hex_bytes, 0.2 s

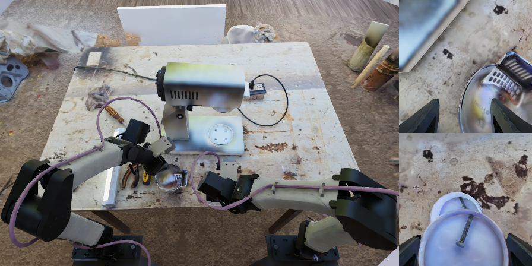R 63 778 292, -10 85 51, 99 10 3, 72. L -149 781 384, 45 87 22, 58 -10 -81, 44. Camera 856, -2 84 55, 100 2 0

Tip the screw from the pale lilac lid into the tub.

7787537CB77F7AD8BF51E85585178C7D983076569D
